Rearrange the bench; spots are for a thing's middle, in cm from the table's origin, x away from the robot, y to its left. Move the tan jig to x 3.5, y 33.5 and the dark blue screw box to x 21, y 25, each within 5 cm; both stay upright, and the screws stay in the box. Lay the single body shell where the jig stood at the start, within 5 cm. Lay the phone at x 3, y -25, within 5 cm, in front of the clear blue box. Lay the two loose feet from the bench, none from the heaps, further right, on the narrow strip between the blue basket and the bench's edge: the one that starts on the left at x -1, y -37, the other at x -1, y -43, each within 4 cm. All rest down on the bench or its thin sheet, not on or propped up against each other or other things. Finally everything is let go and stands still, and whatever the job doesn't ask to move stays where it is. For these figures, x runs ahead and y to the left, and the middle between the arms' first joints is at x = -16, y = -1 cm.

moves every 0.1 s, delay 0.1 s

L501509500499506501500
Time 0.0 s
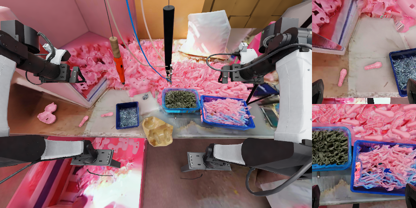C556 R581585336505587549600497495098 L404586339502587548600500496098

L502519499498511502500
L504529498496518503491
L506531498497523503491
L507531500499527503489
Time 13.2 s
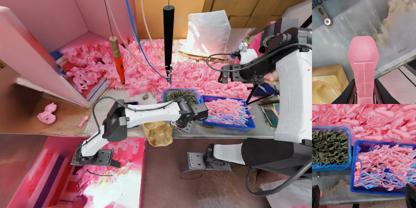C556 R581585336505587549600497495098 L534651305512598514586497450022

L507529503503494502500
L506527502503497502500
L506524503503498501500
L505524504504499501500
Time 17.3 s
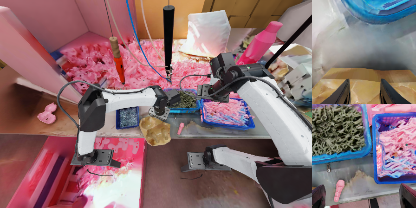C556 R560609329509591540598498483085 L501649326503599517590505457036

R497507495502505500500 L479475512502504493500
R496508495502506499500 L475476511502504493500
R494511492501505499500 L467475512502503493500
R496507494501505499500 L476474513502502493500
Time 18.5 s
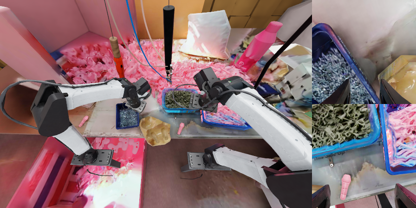C556 R553620323511592537597498475074 L468645332504598517591504458036

R499507494502505499500 L477483502505503493500
R498508494502505499500 L475486501505504493500
R496510492501505499500 L465488498505503494500
R498508494501504499500 L474486501505503494500
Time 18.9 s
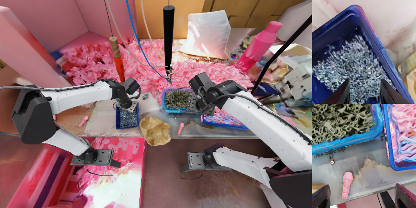C556 R551623321511593536596498473074 L456645332505598519591503459036

R499508495501505499493 L477486501506504494500
R498509494501505499493 L474487502506504494500
R497511492500505499500 L465489500505503494500
R499508494501504499500 L476487501505503494500
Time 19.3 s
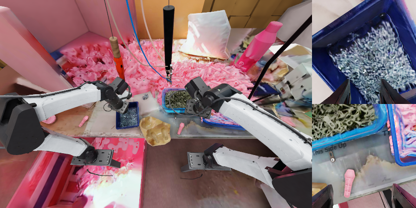C556 R548626319512593535596499471068 L444645332506598520592503461036

R499509494501505499500 L478488500506504494500
R498511493501505498500 L476490499506505494500
R497512492500505498500 L472491498506504495500
R496514491500505498492 L469490499507504495500
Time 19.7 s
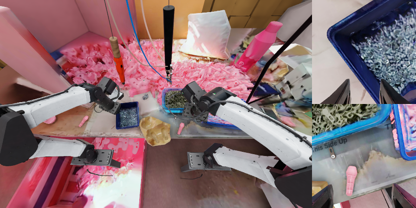C556 R546629317512593534595499468068 L433645331507597522593502463036

R496516491500506498492 L470491498507505495500
R498514493500505498500 L477491499507505495500
R497515492500506498500 L477491499508505495500
R495516492500507498500 L475492498508505495500
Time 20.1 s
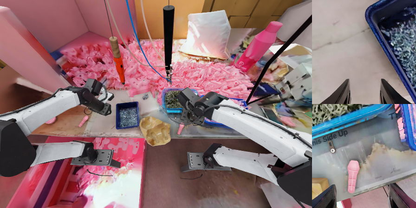C556 R544634314512594533594500465060 L423645330508597524593502464036

R493520489499507498493 L468493497509504494500
R493521488499507498493 L467493497510505495500
R494521488499508498492 L470493497510506495500
R493521488500508499500 L472492498511507496500
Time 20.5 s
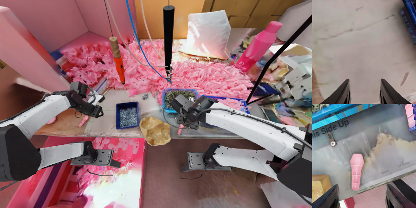C556 R539640310513594530593499462052 L408646327509596526595500468036

R493522488500508499494 L473492499511507496506
R492522488500508499500 L473493499512507496506
R496514493501507498500 L473493499512507497500
R501507497501505498500 L472495499512507497500
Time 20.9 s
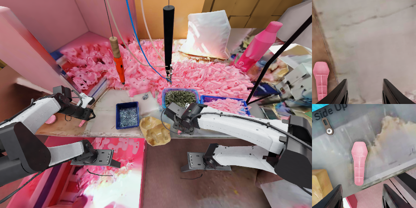C556 R535647307514595528591499458046 L396647324511595530596498471042

R505502500502504498500 L472495499512508497500
R507501499501502497500 L475495501512507497500
R507501499501501497500 L480492504512508498500
R508501499501501496500 L484489507512508499500
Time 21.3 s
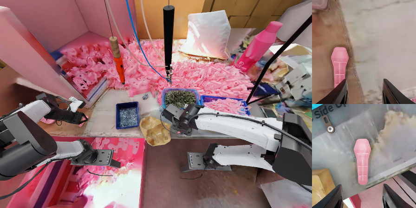C556 R534647307514595528589500455046 L386650320515593532596495471042

R507501499500501497500 L485487509512507500500
R505500499 L486485511512505501500
R504500498 L488485511512504501500
R504500498 L489485511511504501500
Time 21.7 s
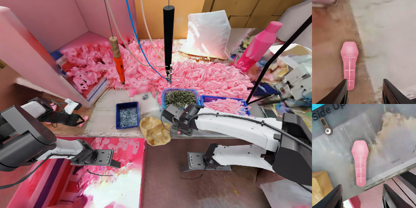C556 R535647307515595529589499454046 L382650319516592535595495469042

R503500498 L490485511510504501500
L490485511510503501500
L490485510510503501500
L491485509510502501500
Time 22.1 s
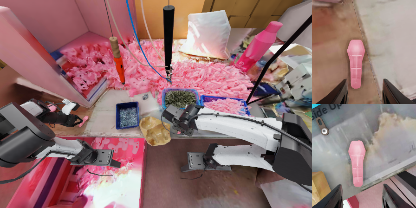C556 R536647306517594528589498454046 L379651319517592536595495469042

L493485510509503501500
L496485511509503501500
L498485512509503501500
L498485511509502501500
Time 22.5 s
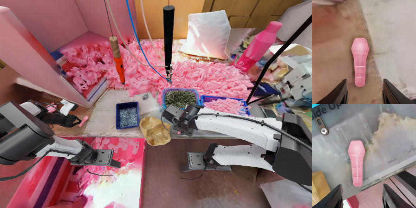C556 R536647306517595528589498454046 L378651319517591537595495468042

L498485511508502501500
L498485511508502501500
L498486509507501501500
L500490506505501501500
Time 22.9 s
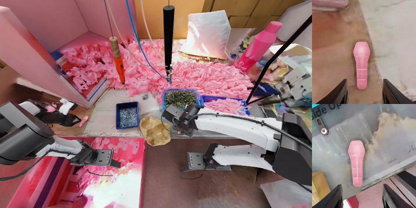C556 R536647306517594528589498454046 L377649321517590541594497467042

L500493503503500501500
L500496501
hold
hold
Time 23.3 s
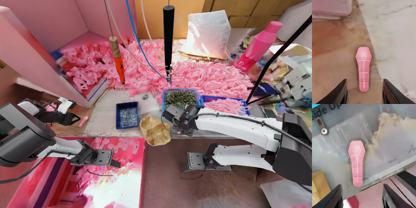C556 R536647306517594528589498454046 L377647322517588543594498466042

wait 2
R496514503 L500509498
R493529506500499500500 L499518497
R491532507 L500521497
R491530508 L501529495
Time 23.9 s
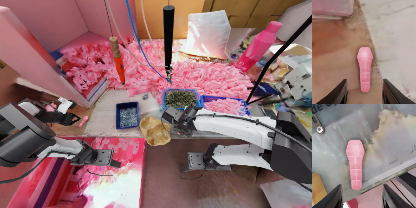C556 R537654306519595526589494455046 L377649322516588544594500467042

R489524509503499503500 L501534495
R490519508503499503500 L501536495
R492517506502499502500 L501535497
R493511506502499502500 L500528499
